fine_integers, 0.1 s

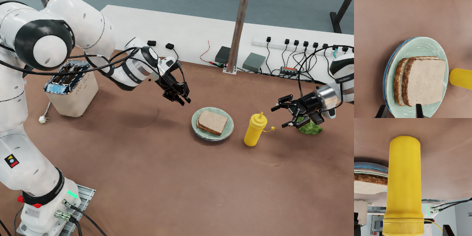R 520 -237 154, -44 79 -43, -87 -49 0, 88. L 522 161 139, -1 -65 -76, -1 -76 65, 36. Camera -185 -17 894, 61 19 -77, 28 -96 -1
51960,-23655,15429,-19595,11565,12478,8848,52232,16097,13949,24364,-190,-18,3620

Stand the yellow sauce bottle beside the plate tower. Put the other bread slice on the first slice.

51968,-23676,15421,-19592,11580,12470,8849,51832,16394,14358,24428,-183,-130,3663
